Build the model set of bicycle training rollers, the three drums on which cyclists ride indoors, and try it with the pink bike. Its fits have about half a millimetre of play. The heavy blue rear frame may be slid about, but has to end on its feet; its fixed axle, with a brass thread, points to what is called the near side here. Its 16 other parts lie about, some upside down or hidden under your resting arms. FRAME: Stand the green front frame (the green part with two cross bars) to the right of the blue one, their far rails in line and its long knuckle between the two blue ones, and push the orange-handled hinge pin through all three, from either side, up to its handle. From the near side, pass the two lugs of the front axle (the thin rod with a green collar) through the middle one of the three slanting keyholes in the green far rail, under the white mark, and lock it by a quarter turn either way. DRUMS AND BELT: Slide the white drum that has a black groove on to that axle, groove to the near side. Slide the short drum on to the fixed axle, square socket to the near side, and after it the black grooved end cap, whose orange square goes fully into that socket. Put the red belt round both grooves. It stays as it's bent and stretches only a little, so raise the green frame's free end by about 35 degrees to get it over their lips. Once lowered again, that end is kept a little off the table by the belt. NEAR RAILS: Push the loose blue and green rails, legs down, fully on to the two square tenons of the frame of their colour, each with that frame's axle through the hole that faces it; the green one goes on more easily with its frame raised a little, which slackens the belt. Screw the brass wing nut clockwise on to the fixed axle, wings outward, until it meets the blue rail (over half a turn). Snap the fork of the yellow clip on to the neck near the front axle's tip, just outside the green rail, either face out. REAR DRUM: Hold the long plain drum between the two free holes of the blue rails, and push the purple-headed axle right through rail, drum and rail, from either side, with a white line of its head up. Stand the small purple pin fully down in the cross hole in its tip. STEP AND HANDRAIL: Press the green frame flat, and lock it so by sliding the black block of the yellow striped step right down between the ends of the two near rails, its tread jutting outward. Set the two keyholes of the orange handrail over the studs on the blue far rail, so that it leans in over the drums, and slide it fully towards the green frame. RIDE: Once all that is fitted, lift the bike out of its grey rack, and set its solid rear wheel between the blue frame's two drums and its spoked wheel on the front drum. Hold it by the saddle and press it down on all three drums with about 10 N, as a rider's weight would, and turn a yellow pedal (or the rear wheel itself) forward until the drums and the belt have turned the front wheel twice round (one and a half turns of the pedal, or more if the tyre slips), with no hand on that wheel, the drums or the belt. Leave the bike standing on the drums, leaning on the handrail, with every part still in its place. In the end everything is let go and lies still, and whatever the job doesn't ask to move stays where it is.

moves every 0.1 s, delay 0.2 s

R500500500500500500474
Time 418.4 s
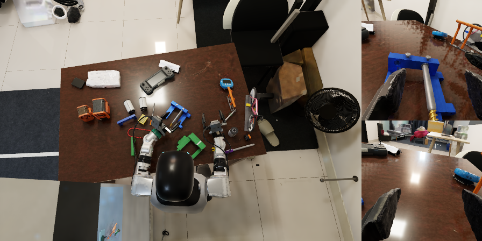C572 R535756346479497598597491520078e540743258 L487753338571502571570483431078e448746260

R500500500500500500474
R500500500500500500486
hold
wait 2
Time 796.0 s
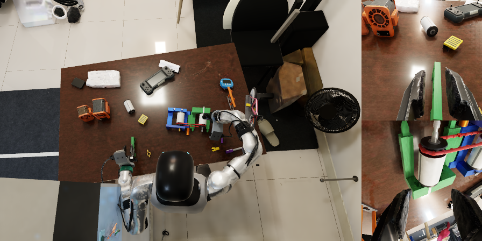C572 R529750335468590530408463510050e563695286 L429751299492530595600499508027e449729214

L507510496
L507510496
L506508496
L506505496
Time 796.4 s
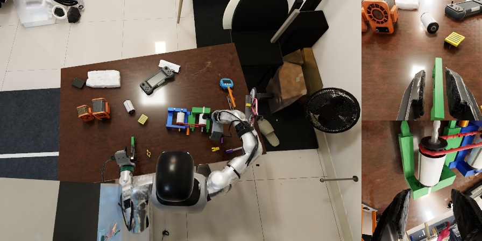C572 R529750335468590530408463510050e563695286 L429754299492530595600499508027e450730214

L506502496
L507501496
L507501496
L507501496
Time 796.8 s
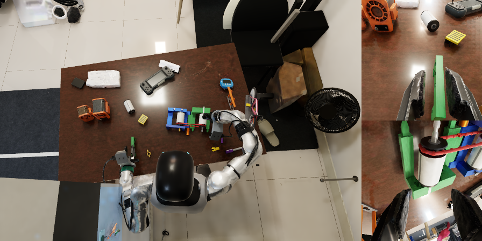C572 R529750335468590530408463510050e563695286 L429756299492530595600499508027e450731215

L507501496
L506501496
L505500497
L503500498
L503500498
L502500498
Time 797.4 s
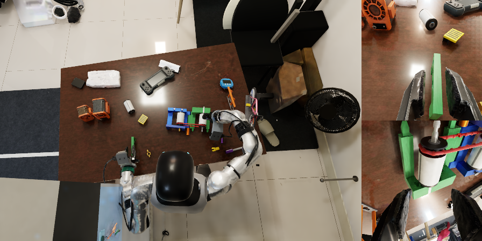C572 R529750335468590530408463510050e563695286 L430756299493531595600499507027e450730214

L502500498
L502500498
L502500498
L502500498
L502500498
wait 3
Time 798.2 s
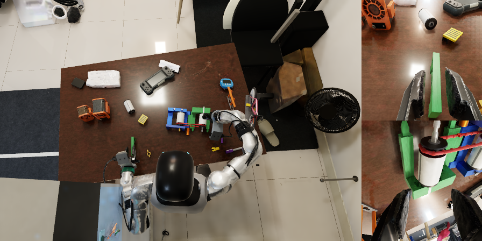C572 R529750335468590530408463510050e563695286 L430756298494531595600499507027e450730214

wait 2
L501506500
L501511500
L501514500
L501510500
L501509500
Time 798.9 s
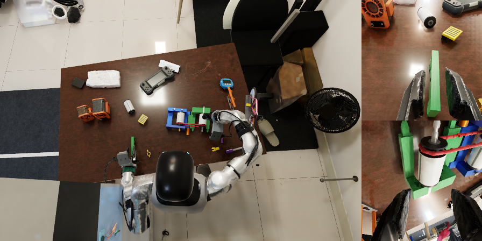C572 R529750335468590530408463510050e563695286 L431758298494531595600498507027e451731214

L501508501
L500509501
L500508501
L500508501
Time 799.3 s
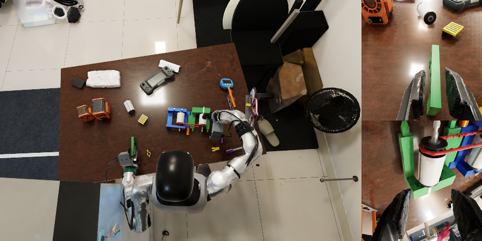C572 R529750335468590530408463510050e563695286 L431761298494531595600498507027e452732215

L501508501
L500505500
L500503500
hold
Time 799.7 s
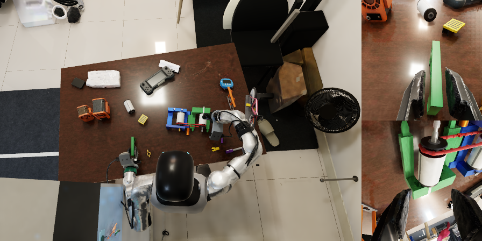C572 R529750335468590530408463510050e563695286 L432763298494531595600498507027e452733216

hold
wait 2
L500501501500499500473
L500500501500499500473
L500500500500500500486
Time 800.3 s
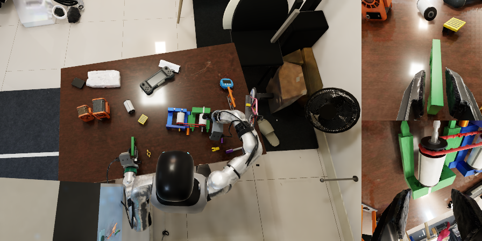C572 R529750335468590530408463510050e563695286 L432763298494531595600498507015e452733216

L500500500500500500490
L500500500500500500490
L500500500500500500490
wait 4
L501490501
L502479502
L511473512506505500490
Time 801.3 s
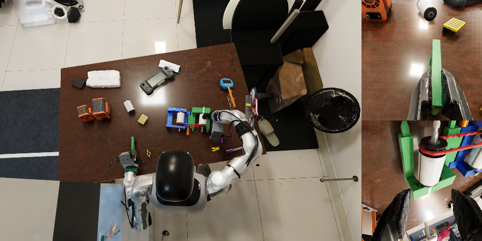C572 R529750335468590530408463510050e563695286 L432763299494531595600498507012e452733216

L518474522512509499490
L515484518510507499490
L518487519510508499490
L521487523512510499490
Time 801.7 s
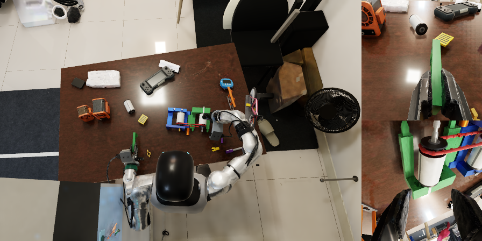C572 R529750335468590530408463510050e563695286 L436755304501522598600498500012e451734217

L518489519510508500490
L519490518510509500490
L523488522511511500490
L519490518509509499490
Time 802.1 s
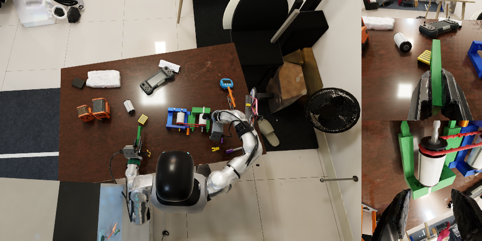C572 R529750335468590530408463510050e563695286 L442751311510510599599497490012e450738222

L521492515508511499490
L526490517509514499490
L533488520510518500490
L534489517509519500490
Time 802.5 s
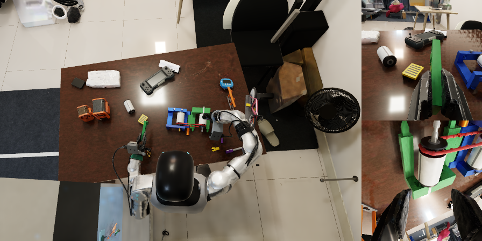C572 R529750335468590530408463510050e563695286 L450747318525498597597498475012e448741229

L534492513507520500490
L534492511505520499490
L534493508504520500490
L534493506503521499490
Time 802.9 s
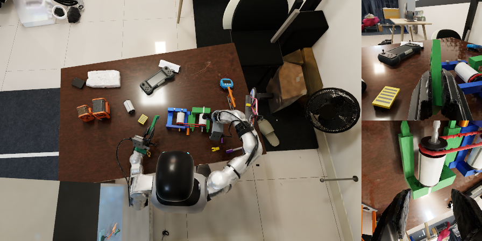C572 R529750335468590530408463510050e563695286 L462744323547490588588503453012e446744237

L533495504501521500490
L533495503500521500490
L532495502500521500490
L532495502500522500490
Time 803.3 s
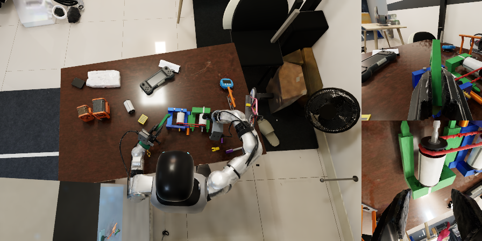C572 R529750335468590530408463510050e563695286 L473742324567488573574505433012e443745245

L530495501500521501490
L529496500499521502490
L527496498498520504490
L524497498497520506490
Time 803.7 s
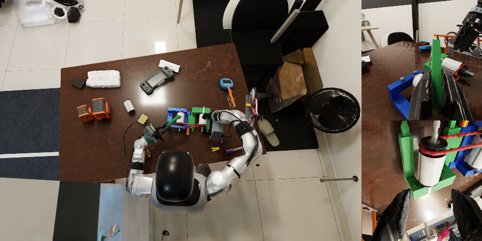C572 R529750335468590530408463510050e563695286 L483741325582490556557507418012e441745253

L521498496496519508490
L518498495495518509490
L513499493495516511490
L510499492495514512490
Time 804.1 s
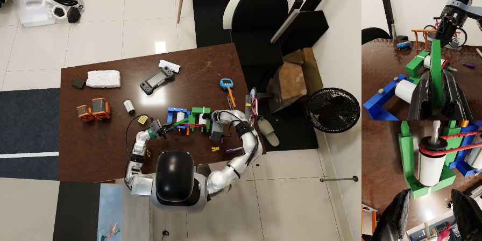C572 R529750335468590530408463510050e563695286 L491741323594500535535508407012e439743262

L506499490495513514490
L503499490495512515490
L500500490495510516490
L499500490495509517490
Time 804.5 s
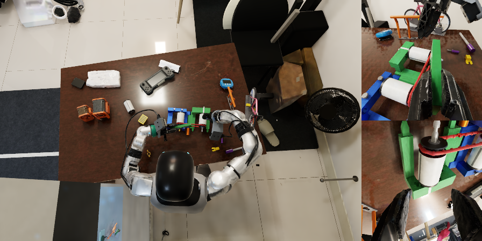C572 R529750335468590530408463510050e563695286 L493743320597518518517505402012e436739268

L497500489495508517490
L496500489495508517490
L497498494497505511490
L497498496498504510490
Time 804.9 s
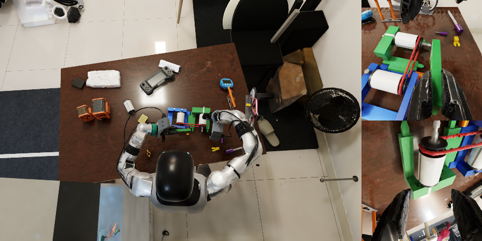C572 R529750335468590530408463510050e563695286 L492744315592539504505500400012e432734272

L497498497499504510490
L496498497499505511490
L497498497498504511490
L496498497498504511490
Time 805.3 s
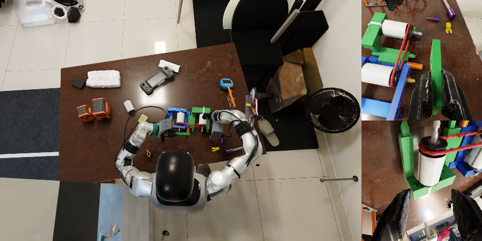C572 R529750335468590530408463510050e563695286 L491746311585553495497495400012e430729276

L496498497498504511490
L496498499499503508490
L498496502501501504490
L499495504
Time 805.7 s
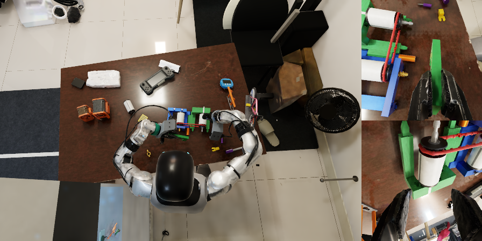C572 R529750335468590530408463510050e563695286 L490747309577563487491490401012e430726279

L499493506
L499493507503499500490
L499493507503498500490
L499493507
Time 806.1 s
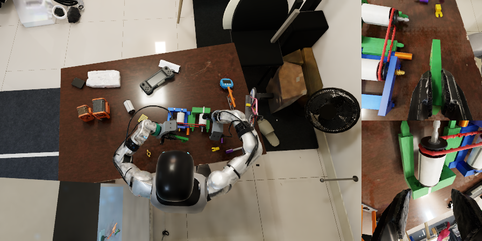C572 R529750335468590530408463510050e563695286 L490747308576564486491490401012e430726280

L499493507503499499490
L499493508
L499493508
L499493507
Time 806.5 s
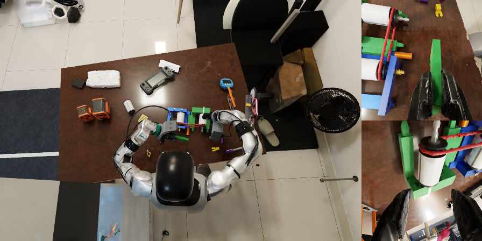C572 R529750335468590530408463510050e563695286 L490747308576564486490490401012e430726280

L499493507502498500490
L499493507502498500490
L499493507503498500490
L500492507503499499490
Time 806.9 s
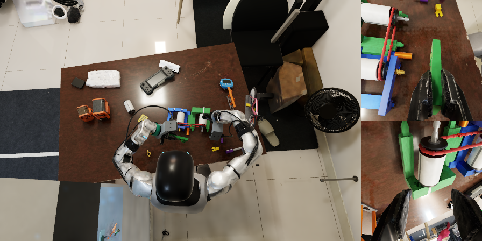C572 R529750335468590530408463510050e563695286 L490748308576564486491489401012e430726280

L500492507503499499490
R497500496495504503475 L500492508503499499490
R495500492490509507475 L500492508503499499490
R492500488486512509487 L500492508503499499490
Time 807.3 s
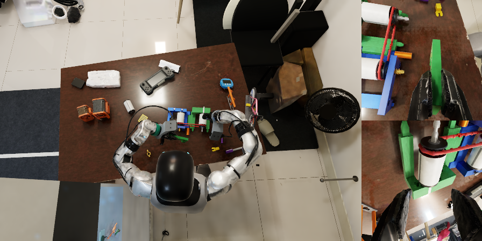C572 R529750335468590529408463511039e563695286 L490747308575564486491489401012e430726280

R491501487485513510500 L500493507503499499490
R492502487484513510500 L500493507503499499490
R492501487484513510500 L499494506
R492501488484513510500 L499494506
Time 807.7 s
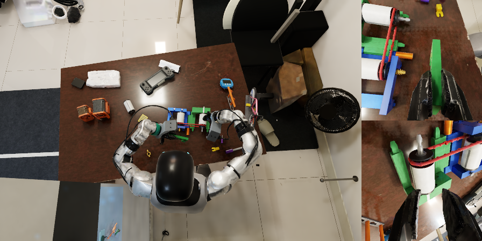C572 R526749331462590521414457528026e563695286 L490747308576564487491490401012e430726280

R491501487485513510500 L499494505
R492501487485513510500 L500494505
R491501487484513510500 L500495505
R491501487484513510500 L499495505
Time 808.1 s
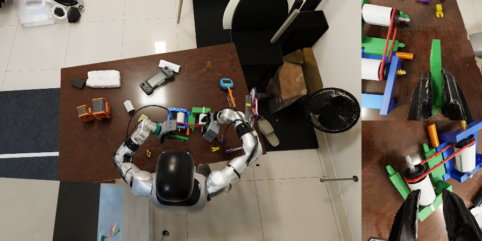C572 R524749327454588512425454548026e563696285 L490747308576564487491490401012e430726280

R492501487484513510500 L499495505
R492500487484513510500 L500495505
R491500487484513510500 L500495505
R491500487484513510500 L499495505
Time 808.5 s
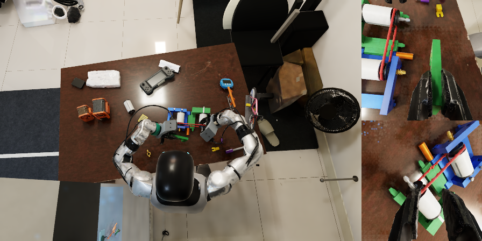C572 R520749323444583504441457568026e565698284 L490747308576564487491490401012e430726280

R491500487484513510500 L499495505
R492500488485513510500 L500495505
R492500488485513510500 L499495505
R492500488484513510500 L499495505
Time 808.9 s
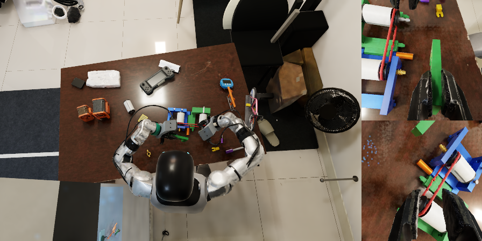C572 R517749319436577500455463581026e566698282 L490747308576564487491490401012e430726280

R491500488484513510500 L499495505
R491500488484513510500 L499495505
R491500487485513510500 L500495505
R492500487484513510500 L500496504
